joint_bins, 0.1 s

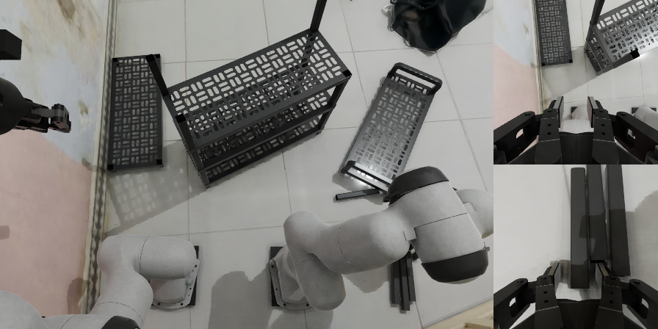R joints -73 20 -3 -139 -45 139 104, 34 -643 21, -50 5 -86, 9 100 0, 43. L joints -3 -45 7 -86 5 57 -40, 180 279 747, 28 0 -96, 1 -100 0, 30. Camera -50 -39 1190, 35 0 -94, 1 -100 1

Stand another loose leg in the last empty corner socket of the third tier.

128 128 128 128 128 128 128 116 128 128 128 128 128 128 128 89
